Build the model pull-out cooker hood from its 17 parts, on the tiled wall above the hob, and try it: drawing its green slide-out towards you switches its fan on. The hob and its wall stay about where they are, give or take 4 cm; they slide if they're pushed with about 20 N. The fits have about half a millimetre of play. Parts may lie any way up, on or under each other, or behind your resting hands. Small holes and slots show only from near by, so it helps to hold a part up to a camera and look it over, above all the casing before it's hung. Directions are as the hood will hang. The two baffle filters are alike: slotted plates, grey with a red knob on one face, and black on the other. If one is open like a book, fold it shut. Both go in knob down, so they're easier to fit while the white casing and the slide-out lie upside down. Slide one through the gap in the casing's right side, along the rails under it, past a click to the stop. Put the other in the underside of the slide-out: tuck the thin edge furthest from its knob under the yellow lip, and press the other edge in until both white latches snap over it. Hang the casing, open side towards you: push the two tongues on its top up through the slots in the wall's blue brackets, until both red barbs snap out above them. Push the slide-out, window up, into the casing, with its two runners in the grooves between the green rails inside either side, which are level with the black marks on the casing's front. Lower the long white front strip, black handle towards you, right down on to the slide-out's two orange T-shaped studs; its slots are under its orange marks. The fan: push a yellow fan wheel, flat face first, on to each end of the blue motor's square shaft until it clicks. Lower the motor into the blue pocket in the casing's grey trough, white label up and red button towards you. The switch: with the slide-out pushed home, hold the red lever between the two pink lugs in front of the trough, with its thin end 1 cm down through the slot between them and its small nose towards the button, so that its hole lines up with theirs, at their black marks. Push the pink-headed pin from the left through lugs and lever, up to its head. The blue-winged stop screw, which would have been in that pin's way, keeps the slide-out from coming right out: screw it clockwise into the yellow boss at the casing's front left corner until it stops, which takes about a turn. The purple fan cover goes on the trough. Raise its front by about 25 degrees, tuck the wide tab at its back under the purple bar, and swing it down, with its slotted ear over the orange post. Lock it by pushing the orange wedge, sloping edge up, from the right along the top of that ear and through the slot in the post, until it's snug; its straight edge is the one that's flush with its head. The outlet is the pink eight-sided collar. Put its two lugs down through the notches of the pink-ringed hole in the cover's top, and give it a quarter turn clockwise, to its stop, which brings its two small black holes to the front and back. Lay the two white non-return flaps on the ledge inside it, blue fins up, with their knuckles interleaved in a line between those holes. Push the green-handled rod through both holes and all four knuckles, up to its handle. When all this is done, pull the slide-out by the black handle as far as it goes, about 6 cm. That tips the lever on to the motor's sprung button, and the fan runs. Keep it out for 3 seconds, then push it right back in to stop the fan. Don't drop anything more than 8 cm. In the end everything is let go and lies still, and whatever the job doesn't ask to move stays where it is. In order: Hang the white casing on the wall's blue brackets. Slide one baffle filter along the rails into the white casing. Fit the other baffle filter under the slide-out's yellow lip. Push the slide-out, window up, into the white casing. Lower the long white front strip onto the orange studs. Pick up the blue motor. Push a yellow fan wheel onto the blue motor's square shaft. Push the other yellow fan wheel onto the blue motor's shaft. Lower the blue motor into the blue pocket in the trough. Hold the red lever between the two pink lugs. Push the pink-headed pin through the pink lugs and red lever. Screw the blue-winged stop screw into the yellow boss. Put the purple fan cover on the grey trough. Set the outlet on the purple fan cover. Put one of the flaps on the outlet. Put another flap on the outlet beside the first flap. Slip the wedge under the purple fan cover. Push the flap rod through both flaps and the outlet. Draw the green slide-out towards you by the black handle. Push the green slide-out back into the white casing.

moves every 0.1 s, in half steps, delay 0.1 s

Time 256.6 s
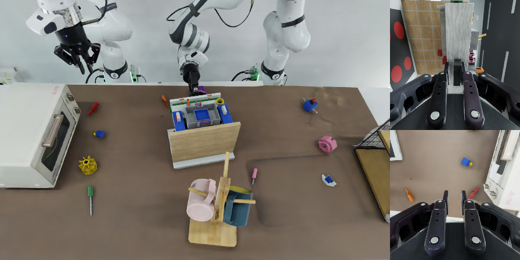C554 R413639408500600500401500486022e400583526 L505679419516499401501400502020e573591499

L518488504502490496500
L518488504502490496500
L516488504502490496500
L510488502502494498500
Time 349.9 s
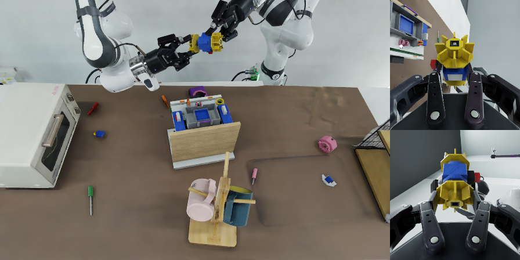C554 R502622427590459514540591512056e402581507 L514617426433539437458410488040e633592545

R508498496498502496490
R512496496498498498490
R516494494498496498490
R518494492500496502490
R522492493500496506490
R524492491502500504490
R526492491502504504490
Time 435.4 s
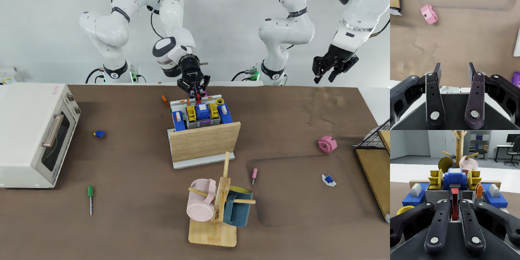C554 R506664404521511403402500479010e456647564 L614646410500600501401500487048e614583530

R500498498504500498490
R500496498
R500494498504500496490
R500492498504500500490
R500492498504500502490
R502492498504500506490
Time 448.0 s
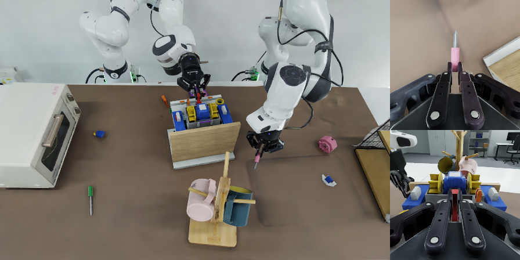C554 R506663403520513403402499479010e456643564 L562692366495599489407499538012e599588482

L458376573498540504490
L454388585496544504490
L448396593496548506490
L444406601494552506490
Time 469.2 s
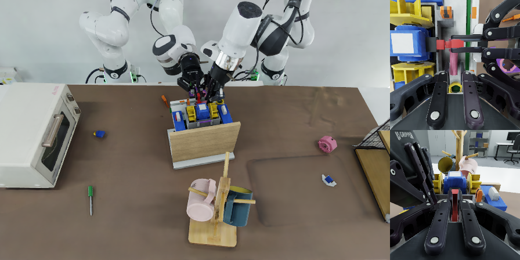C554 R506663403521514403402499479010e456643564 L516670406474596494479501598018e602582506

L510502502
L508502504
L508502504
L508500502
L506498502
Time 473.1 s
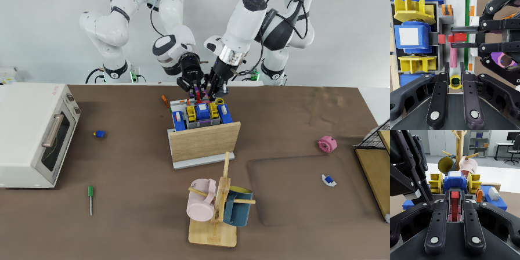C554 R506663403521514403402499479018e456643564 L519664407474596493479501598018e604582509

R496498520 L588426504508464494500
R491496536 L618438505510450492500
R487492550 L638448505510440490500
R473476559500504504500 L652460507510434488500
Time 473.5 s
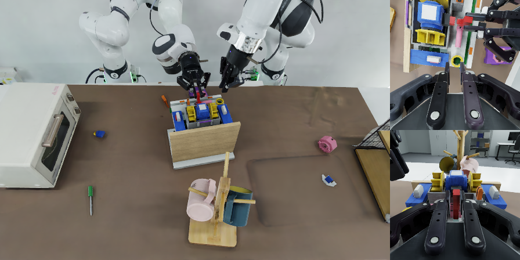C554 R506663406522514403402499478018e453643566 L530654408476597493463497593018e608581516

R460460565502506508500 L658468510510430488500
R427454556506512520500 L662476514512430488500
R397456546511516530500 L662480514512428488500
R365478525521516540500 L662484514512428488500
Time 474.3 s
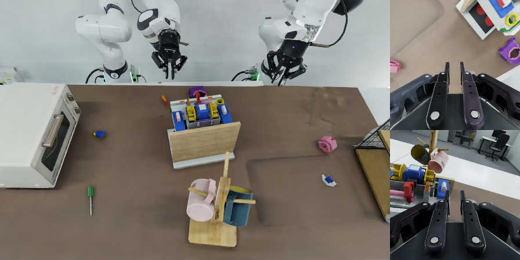C554 R476652416504527404404473488018e425630578 L576647409488599493413493548018e613583530

R356568479565492548538 L648492511512430488500
R364574479569484546536 L634494511510436488500
R366576477571480544523 L624492511510440488500
R370578477573472540510 L606492508510446490500
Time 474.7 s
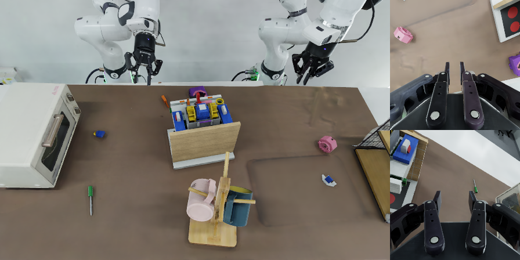C554 R452658413496554416414455476051e409612572 L597647410494600496402495517018e613584532

R373576475573468536500 L594490508510452490500
R379576471573462530500 L576488506508460490500
R381574467573458526500 L562488501508464490500
R385580463572454520500 L542490499506474492500
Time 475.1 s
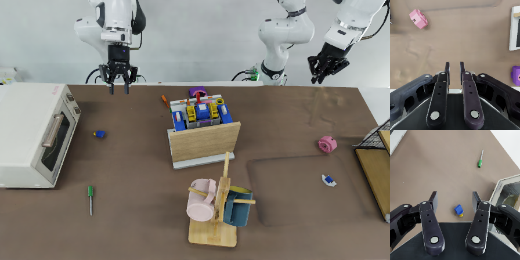C554 R427671410495582442431456443056e395598557 L610647411496600498400496494018e612584532

R385584459570450516500 L528490497506482492500
R393592458566450508500 L520492496504490492500
R399598456564450503500 L516492496504492492500
R419602458556456499500 L516492496504492492500
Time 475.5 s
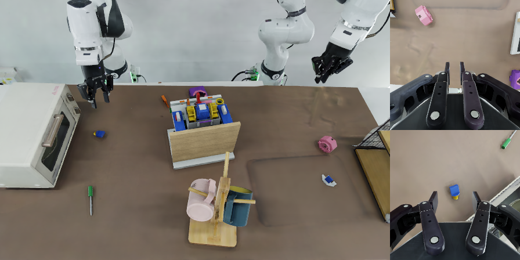C554 R410682407501594467448472419056e389589541 L612646412497600498401497490018e611584532

R435604460550462497500 L514492496504492492500
R463602467538470495500 L510492494504494494500
R481598474530476493500 L506496492
R496584482522484495500 L500500492
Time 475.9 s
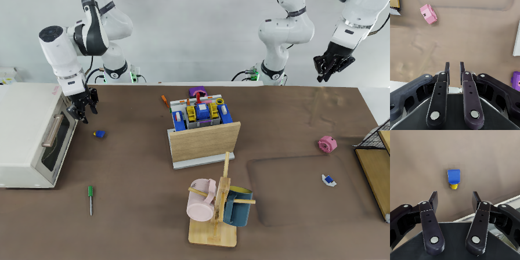C554 R398697403505599489465491407056e389582519 L614645412500600499401499487018e611584532

R506572484514492494500 L498504492
R510544484506496494500 L496504494
R512522484502498494500 L496502498
R510506486
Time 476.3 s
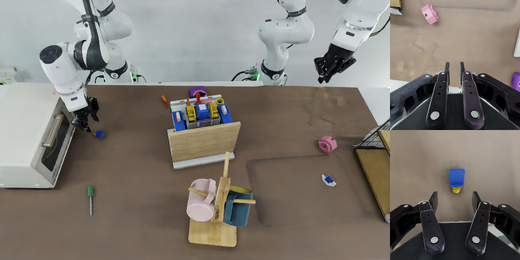C554 R398708403505600497470498405056e391581507 L614646411500600500401500486018e611583530

R508498488
R508498488500500494500 L500498504
R508498488500500494500 L502498504
R506498490
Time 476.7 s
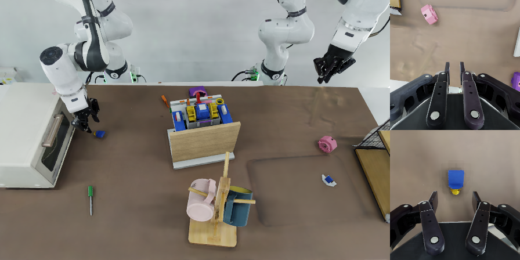C554 R398708402506600496470498405056e392581506 L613646411500600501401501486018e611583530

R504502494
R502504496
R500506500
hold
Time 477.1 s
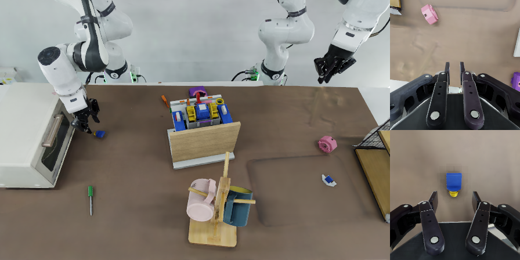C554 R399708401508600496470499405056e392581505 L614646411500600501401500486018e611583530

hold
hold
hold
hold
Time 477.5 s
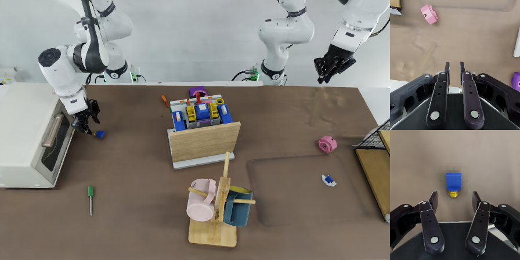C554 R399709401508600497470499405056e392581504 L614645411500600501401500486018e612583530

hold
hold
hold
hold
L500504502
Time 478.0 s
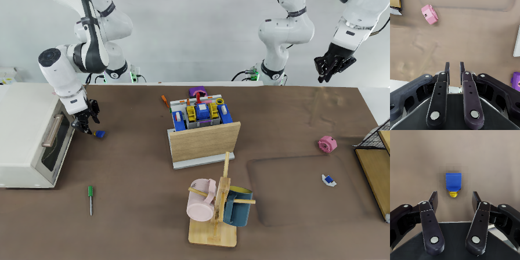C554 R399709401508600497470499405056e392581504 L614645411500600500401500486018e612583530

L500504500
R502512502 L500504500
R504526502
R506538500
R506548500
R502550498
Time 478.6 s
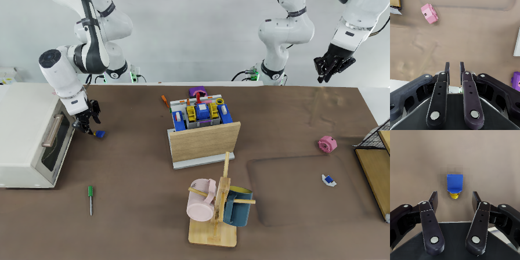C554 R399710401508600497470500405056e393581503 L614645411500600501401500486018e612583530

R500548496
R500542496
R500538496
R500528498
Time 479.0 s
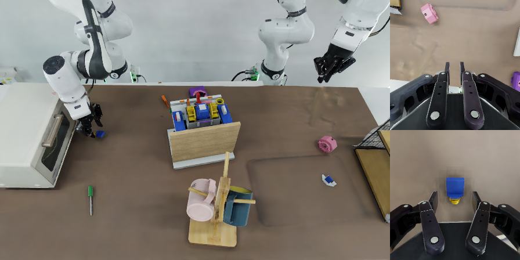C554 R400716401508600498470500405056e394582499 L614645411500600501401500486018e612583530

R500520498
R500514498
R500510498
R500510498
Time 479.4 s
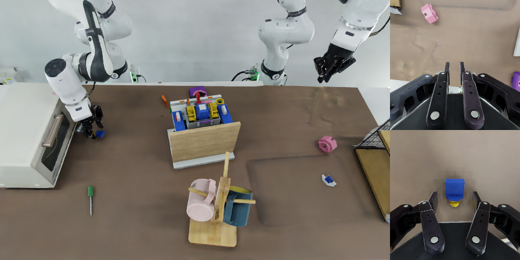C554 R400717401508600498470500405056e395582497 L614645411500600501401500486018e612583530

R498510500
R498510500
R500508502
R500504500
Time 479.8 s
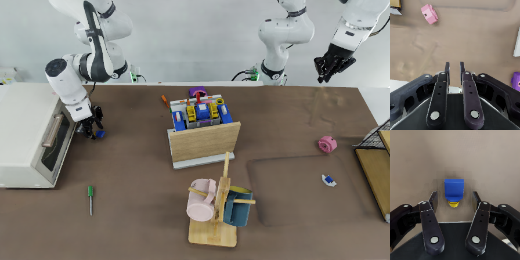C554 R400718401508600497470499405056e395582497 L614645411500600500401500486018e612583530

hold
hold
hold
hold
R500498500502500500460
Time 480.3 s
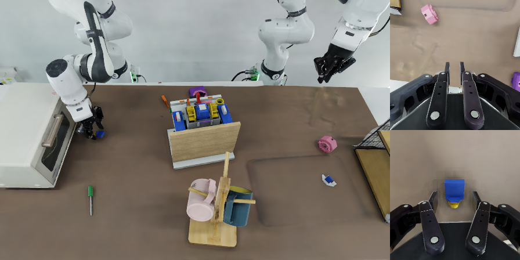C554 R400719401508600497470499405056e395582497 L614645411500600500401500486018e612583530

R500498500502500500460
R500498500502500500460
R500498500502500500463
R500498500502500500472
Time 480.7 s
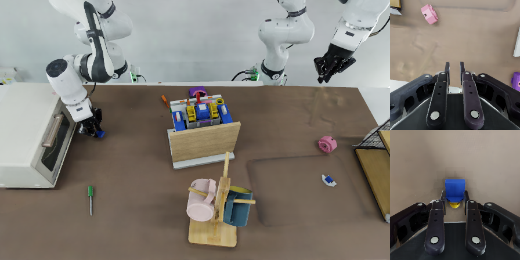C554 R400719401508600497470499405028e395582497 L614645411500600500401500486018e612583530

R500498500502500500472
R500498500502500500472
hold
hold
hold
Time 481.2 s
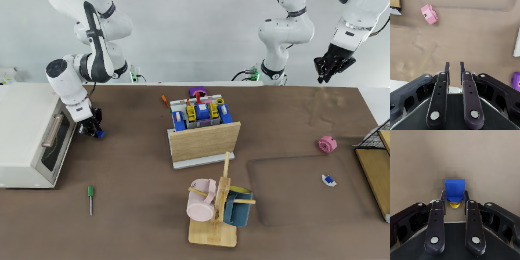C554 R400719401508600497470499405028e395582497 L614645411500600500401500486018e612583530

hold
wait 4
R500490500 L484488504496500504500
R500478500 L468474505492500508500
R500462500 L440452511486500512500
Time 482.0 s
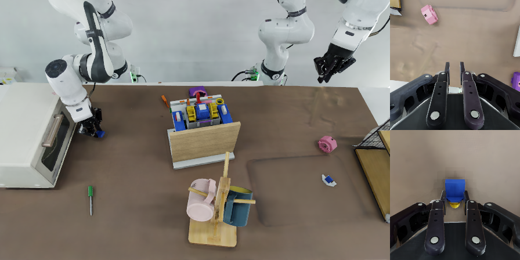C554 R400718401508600498470500405028e395582497 L613645411500600500401500487018e612583531

R500446502 L416434514482498518500
R506420504496498498490 L390418517477496523500
R512398508494496498490 L374408519475494525500
R536376511490492496490 L368404519475494525500
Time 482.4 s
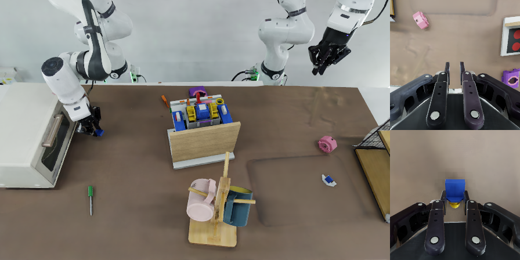C554 R401711399510599499471502404028e394582501 L601634412493599488401492489018e613585538

R554366513486488494490 L364404517477496527500
R574362516484486492490 L364404515477496527500
R586366518482484490490 L364404511479496528500
R598372516482484488490 L362404509479496528500
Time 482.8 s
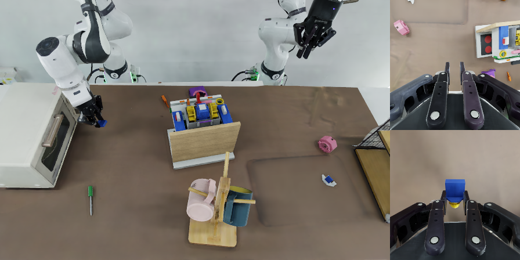C554 R410695399515599495478498402028e391581511 L586622415485596476402482492018e614588545

R606376516482484486490 L360406509481496528500
R610380515484484484490 L358406507481496528500
R610382515484484484490 L358408507481496528500
R610384513484484484490 L358410507481498528500
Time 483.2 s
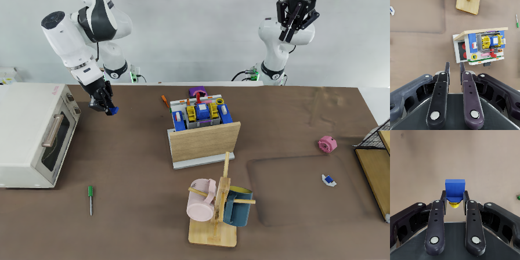C554 R426677399523597488488491401028e387582520 L567608416475590464404471495018e615590548

R610386511484484484490 L356412507481498528500
R610388511484482484490 L354416505483498528500e476496493
R608388510484482484490 L354418501483498528500
R608390510484482484490 L358430495485498528500
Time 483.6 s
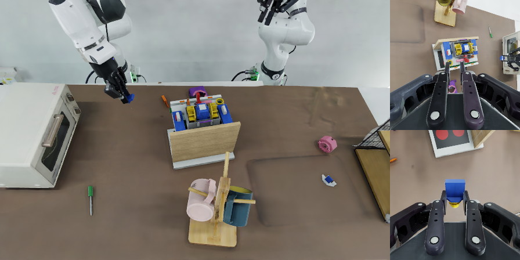C554 R447658399534593484498483401028e385583523 L546594417465580451408460501018e614590549

R608390510484480484490 L364440487485498526500
R608390510482480484490 L379466473489498524500
R608390508482480484490 L389486461493500522500
R608392504482480484490 L411514450502500516500
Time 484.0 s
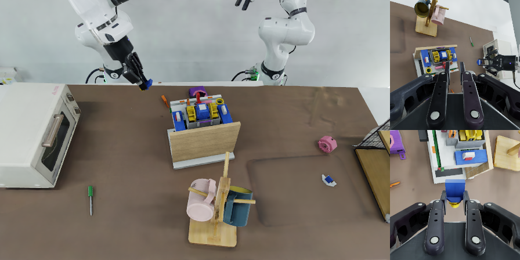C554 R463644400543588481505476403028e385583522 L531586418458571443412453506018e612590550

R608394500482480484490 L429534444506498512500
R610398495482480484490 L451532453510498510500
R614400489482480486490 L465522463510498510500
R618402485482480486490 L477512473510498510500
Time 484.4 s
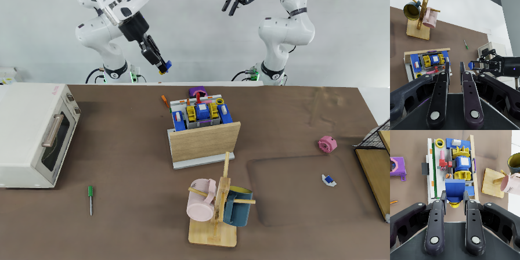C554 R480628403553582480514468406028e385583520 L523588413456568442413451508018e610588546

R620400483482480484490 L480506482508498508500
R616404481482482484490 L480504484508498508500
R611408479482482484490 L480504484508498508500
R596418480482486486490 L482504484508498506500
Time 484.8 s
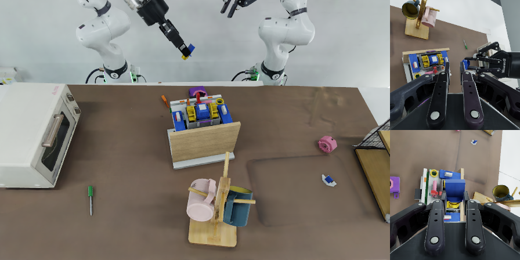C554 R500612403563576481523459412028e391581513 L522589413455568442414449507018e609588545

R584426480484486486490 L484502484506498504500
R564440481486490488490 L488498488
R550450481486492488490 L492496494
R528468483490496492490 L496496500
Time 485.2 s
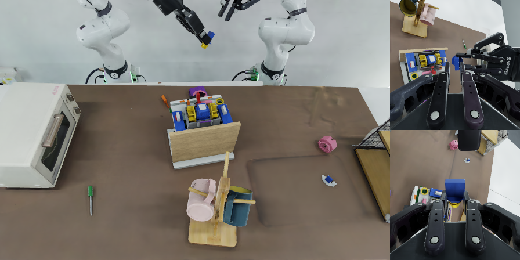C554 R511604403568571482527454415028e395581509 L521590410454569444415448505018e608587544

R514480484492500494490 L500498504
R504486486494502496490 L502500506
R500488488494504496490 L504502506
R498488490496504496490 L504502506
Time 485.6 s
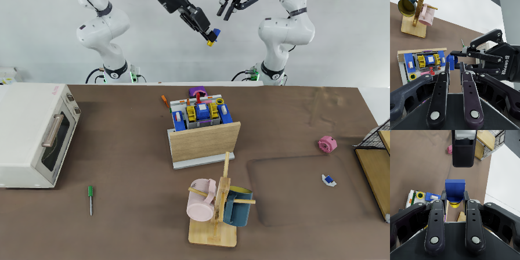C554 R513602402569570482528452417028e397581507 L520589410454569444415447505018e608587543

R498490490496504496490 L504502506
R498492492 L504502506
R498496496 L504502506
L504502506
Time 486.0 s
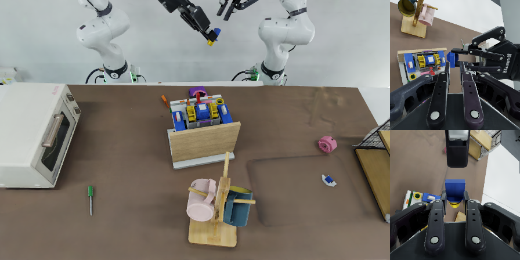C554 R513601401570569481526450417028e397581507 L520589410454569444415447505018e608587543

L504502506
L504502506
R496502502 L504500506
R496502502 L504500504
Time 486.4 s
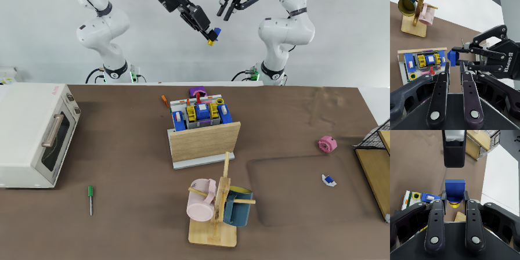C554 R514600401570568480526450417028e397581507 L520589410454569444415447505018e608587543

R496502502 L504500504
R496502502 L504500504
R496502502 L504500504
R496502502 L504502502
hold
L502504500
L502504498
hold
